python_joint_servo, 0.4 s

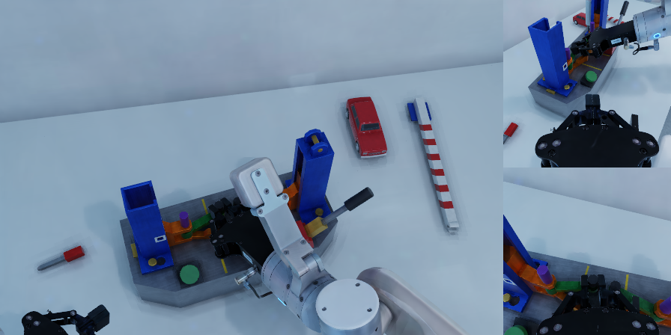R joints 23 5 -42 -92 27 38 -20, 541 80 93, 80 43 -41, 47 -88 -1, 11. L joints -98 90 130 -112 -68 -18 -24, 395 224 157, 59 -76 -27, -79 -62 1, 0. Camera 193 86 731, 54 -7 -84, -13 -99 0
right.servo_j([0.404, 0.088, -0.730, -1.613, 0.470, 0.659, -0.346])
right.gripper.move(0.011)
left.servo_j([-1.704, 1.564, 2.276, -1.962, -1.181, -0.314, -0.427])
left.gripper.move(0.000)

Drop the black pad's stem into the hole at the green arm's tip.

right.servo_j([0.406, 0.097, -0.734, -1.617, 0.473, 0.659, -0.338])
right.gripper.move(0.024)
